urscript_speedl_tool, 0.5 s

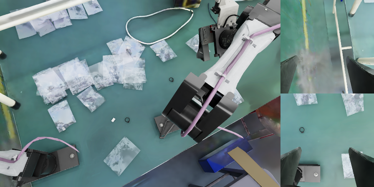R 248 516 372, -23 78 58, 95 4 32, 87. L -667 389 180, -29 54 79, 94 2 34, 87. Camera 709, 1 92 38, 100 -1 0

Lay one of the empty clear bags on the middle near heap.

speedl(in_tool([-0.124, 0.071, 0.007, 0.02, -0.27, -0.01]), a=5) # right
rq_move(0) # right
speedl(in_tool([0.000, 0.000, 0.000, 0.00, 0.00, 0.00]), a=5) # left
rq_move(0) # left
